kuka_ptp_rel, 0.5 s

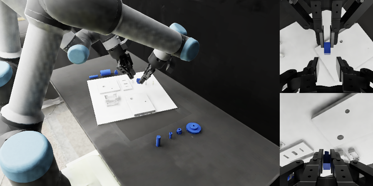R joints -178 -61 90 -99 -67 48, 555 2 119, -33 38 -86, -77 -64 1, 11. L joints -211 -79 127 -167 -99 16, 519 45 143, 33 -38 -86, -77 -64 -1, 27. Camera 19 -702 660, 49 66 -57, 81 -59 0

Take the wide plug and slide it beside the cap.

R: GRIP(0.0)
L: PTP_REL {A1 -0.46, A2 3.20, A3 -0.85, A4 -2.42, A5 0.22, A6 -0.40}
L: GRIP(27.5)
